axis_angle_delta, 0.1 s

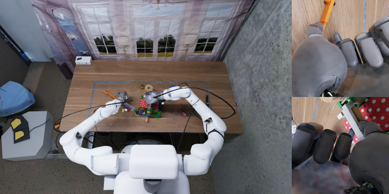R 514 -12 144, 50 -6 -86, -21 -98 -5, 12, tips -60 -149 230, -58 -168 230, -26 -135 139, -12 -143 129, 5 -151 122. L 571 240 43, 40 58 -71, 83 -56 1, 29, tips -69 149 218, -69 188 218, -32 147 125, -13 153 117, 9 153 118. Camera -107 31 1335, 48 0 -88, 1 -100 1

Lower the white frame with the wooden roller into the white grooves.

right position: 0.0 -0.1 -0.4; rotation: -0.90 -0.42 0.13 0.1; gripper: 0.0; thumb: 0.0 0.0 0.0; index: 0.0 0.0 0.0; ring: 0.0 0.0 0.0
left position: 0.0 0.0 0.0; gripper: 2.8; thumb: 0.0 0.0 0.0; index: 0.0 0.0 0.0; middle: 0.0 0.0 0.0
